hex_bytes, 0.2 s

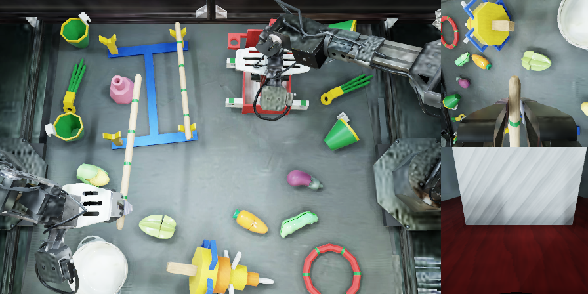R 109 848 390, -2 100 2, 100 2 -4, 26. L -167 703 76, 48 88 -3, -88 48 5, 9. Camera 908, 0 97 26, 100 0 0

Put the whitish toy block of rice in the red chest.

7FF804803800800800FFF8008008007FA7FF807FFF
